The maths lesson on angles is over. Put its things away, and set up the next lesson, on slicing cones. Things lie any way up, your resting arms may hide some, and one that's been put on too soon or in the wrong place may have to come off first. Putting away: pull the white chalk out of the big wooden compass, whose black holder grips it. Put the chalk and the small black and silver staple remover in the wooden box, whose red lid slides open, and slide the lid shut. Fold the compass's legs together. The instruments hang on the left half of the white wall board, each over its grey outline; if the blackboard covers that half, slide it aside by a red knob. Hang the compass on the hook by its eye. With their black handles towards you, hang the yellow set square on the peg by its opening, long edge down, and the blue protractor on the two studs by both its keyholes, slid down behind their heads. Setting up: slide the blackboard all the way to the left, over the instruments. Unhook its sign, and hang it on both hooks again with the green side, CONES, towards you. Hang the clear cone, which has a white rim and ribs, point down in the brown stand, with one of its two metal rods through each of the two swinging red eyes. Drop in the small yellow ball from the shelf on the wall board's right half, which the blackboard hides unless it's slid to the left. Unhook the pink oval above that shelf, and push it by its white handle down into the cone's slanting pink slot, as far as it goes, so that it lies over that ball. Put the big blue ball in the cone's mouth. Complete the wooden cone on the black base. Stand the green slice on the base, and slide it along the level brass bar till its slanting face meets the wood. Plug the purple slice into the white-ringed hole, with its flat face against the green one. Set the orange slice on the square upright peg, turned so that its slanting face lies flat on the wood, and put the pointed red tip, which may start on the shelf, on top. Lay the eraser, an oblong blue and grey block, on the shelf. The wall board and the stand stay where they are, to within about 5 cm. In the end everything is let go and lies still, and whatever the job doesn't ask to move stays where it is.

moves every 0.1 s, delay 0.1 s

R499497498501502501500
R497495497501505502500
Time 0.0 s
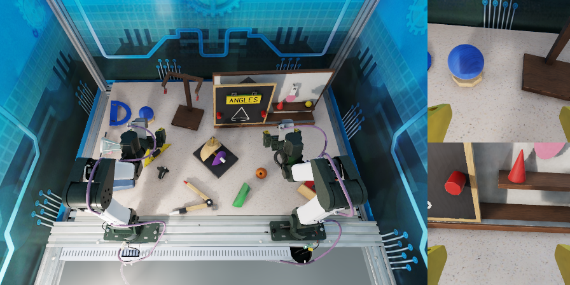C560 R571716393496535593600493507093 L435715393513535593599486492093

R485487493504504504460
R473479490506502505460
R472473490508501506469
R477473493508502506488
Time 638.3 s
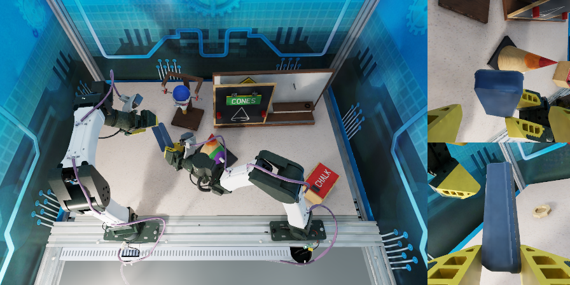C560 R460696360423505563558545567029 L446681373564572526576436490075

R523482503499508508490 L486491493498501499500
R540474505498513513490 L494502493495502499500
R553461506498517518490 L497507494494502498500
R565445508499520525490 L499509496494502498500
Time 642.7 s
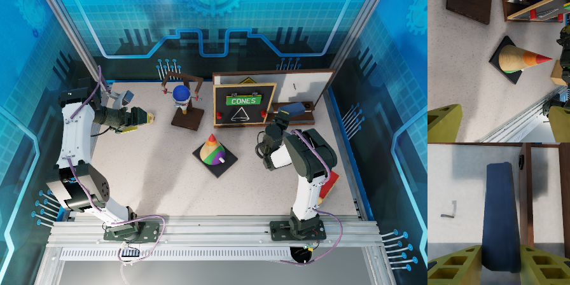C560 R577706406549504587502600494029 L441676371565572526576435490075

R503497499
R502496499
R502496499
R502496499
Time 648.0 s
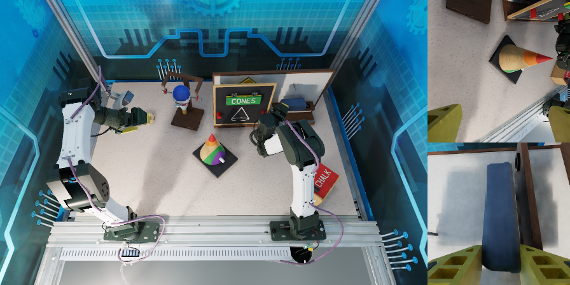C560 R579708417563502577496600500029 L441677371565572525575435490075

R499509501497499499490
R499510501497499499490
R499509501497499499490
R499509501497499499490
R499509501497499499490
R499509501
R499509501
R499508501
R499508501
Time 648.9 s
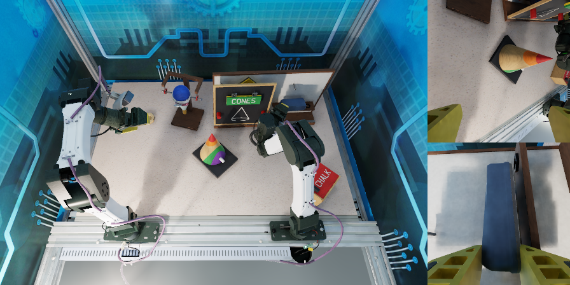C560 R579709417563503577497600499029 L441677371565572525575435490075

R499506501
R499504501
R499503501
R499503501
R499503501
R499503501
R499503501
R499502501
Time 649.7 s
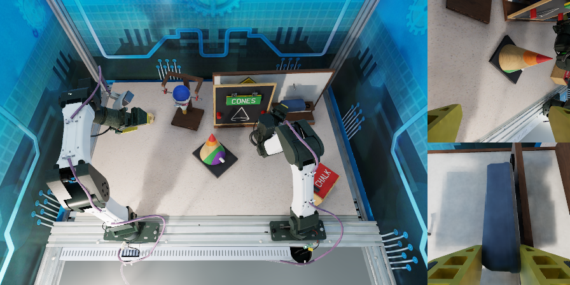C560 R579710417563504577497600498029 L441677371565572525575435490075

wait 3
R500501500
R500501501
R500502501
R499502502
R499502501
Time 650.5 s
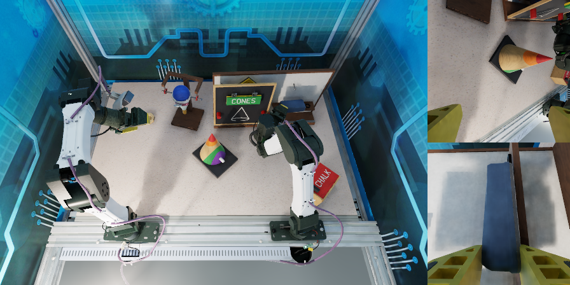C560 R579711417563504577497600497029 L441677371565572525575435490075

hold
hold
hold
hold
R500498500501500501540
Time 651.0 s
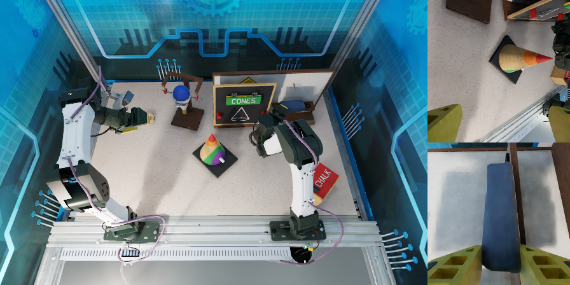C560 R579712418563504577498600497029 L441677371565572525575435490075

R500497500502500501540
R500495492503500501531
R500493486504500501508
R500493484504500501500
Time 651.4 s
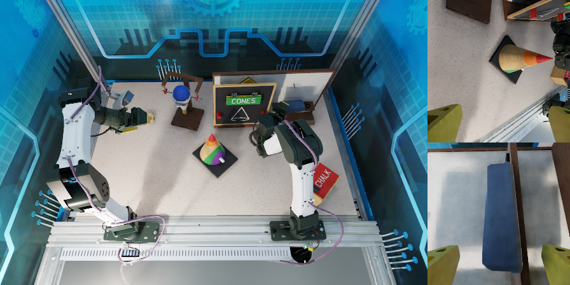C560 R579712417563504577497600497073 L441677371565572525575435490075

R501495481
R501493482502500501500
R500492483
R499490484
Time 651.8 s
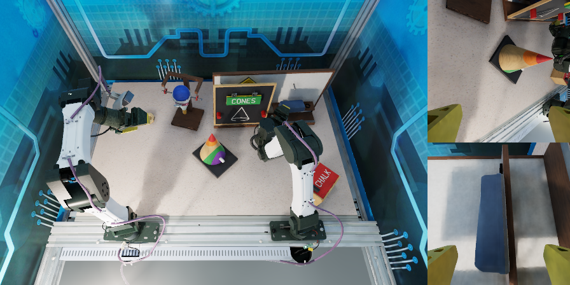C560 R580714414563505577498600495074 L441677371565572525575435490075

R498486486504500501500
R497486486504500501500
R497485485504500501500
R497486484503500501500
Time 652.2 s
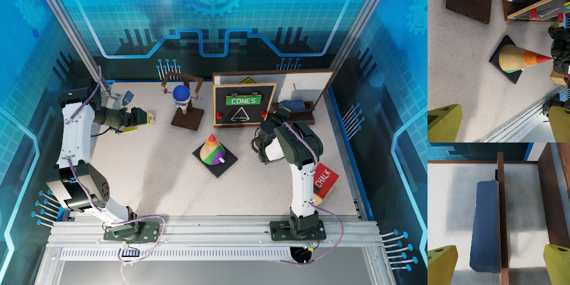C560 R581715411563506577498600494074 L441677371565572525575435490075

R497485487504500501500
R498485490504500501500
R498485491504501502500
R498486491504501501500
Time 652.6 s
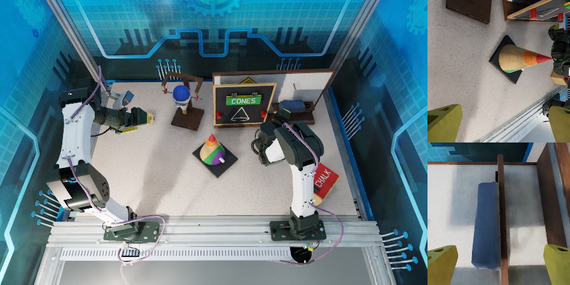C560 R581715410563506578498600494074 L441677371565572525575435490075

R498486492504501501500
R498487491503501501500
R498487491503501501500
R498488491503501501500
R498488491503501501500
R498487491503501501500
R498488491503501501500
R498487491503501501500
R498488491503501501500
R498488491503501501500
R498488491503501501500
R498487491503501501500
R498487491503501501500
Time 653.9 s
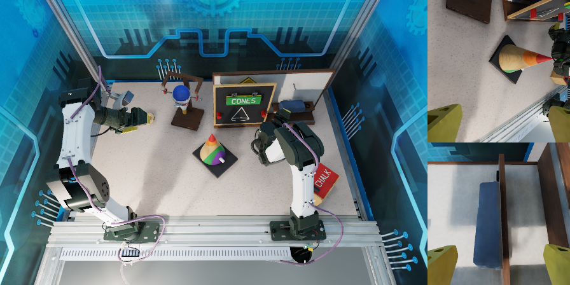C560 R581715410563505578498600494074 L441677371565572525575435490075

R499489493503501501500
R500492494
R501493494
R501493494
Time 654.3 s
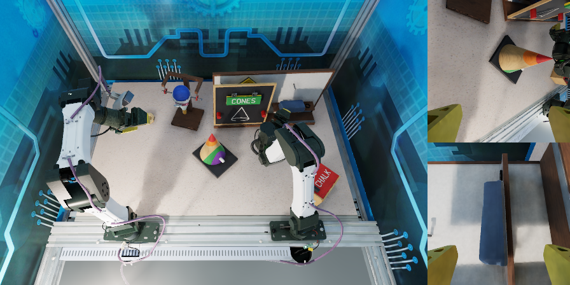C560 R580713409562505578498600495074 L441677371565572525575435490075

R501493494
R500493494
R501493494
R500493495
R500493496
R500493496
R499493496
R500491489503501501500
R502488482504502502500
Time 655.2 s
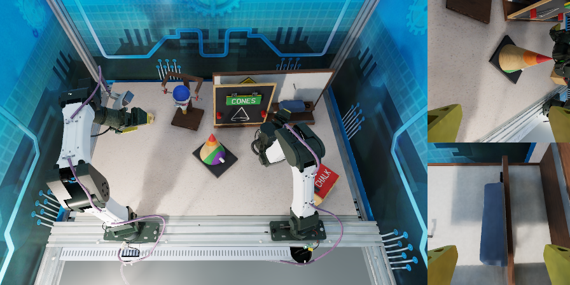C560 R580713408563505578498600495074 L441677371565572525575435490075

R501488476504502502500
R501487477504502502500
R500490480503501501500
R500492483
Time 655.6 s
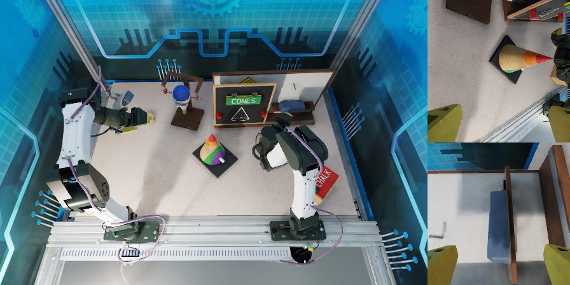C560 R581712402563505578498600496074 L441677371565572525575435490075

R500493486
R500493488
R500493488
R500493487
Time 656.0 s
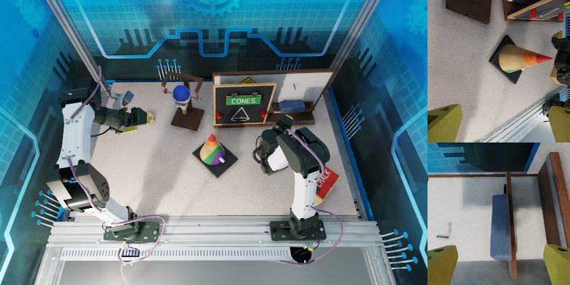C560 R581711399563504578498600496074 L441677371565572525575435490075

R500493487
R500494490501500501500
R500494493
R500496496
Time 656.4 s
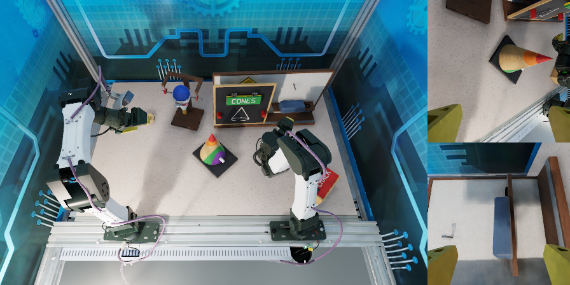C560 R581710396563504578498600496074 L441677371565572525575435490075

R500498497
R500500497
R500500497
R500500497
R500500497
R500500497
R500500497
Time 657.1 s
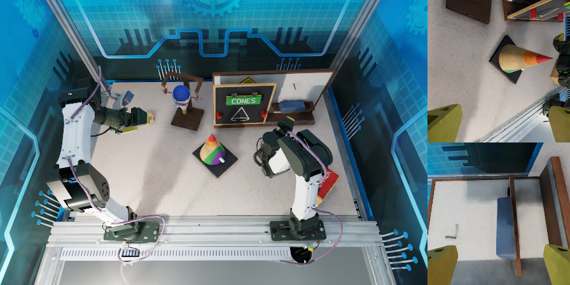C560 R581709396563504578497600497074 L441677371565572525575435490075

R500500498
hold
hold
hold
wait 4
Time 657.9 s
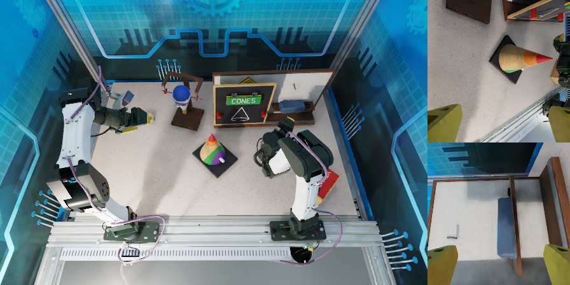C560 R581709395563504578497600497074 L441677371565572525575435490075

hold
hold
hold
hold
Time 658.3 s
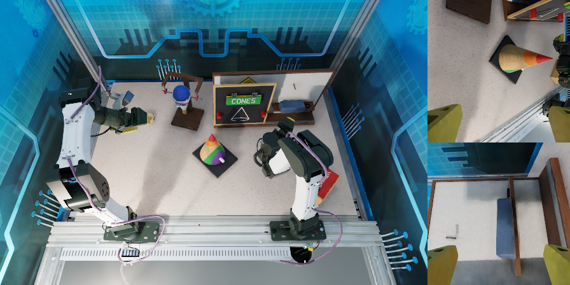C560 R581709395563504578497600497074 L441677371565572525575435490075

hold
hold
hold
hold
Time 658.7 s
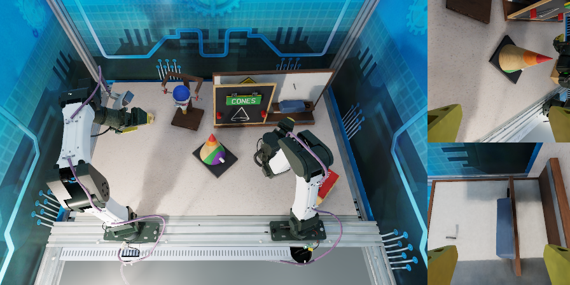C560 R581709395563504578497600497074 L441677371565572525575435490075

done
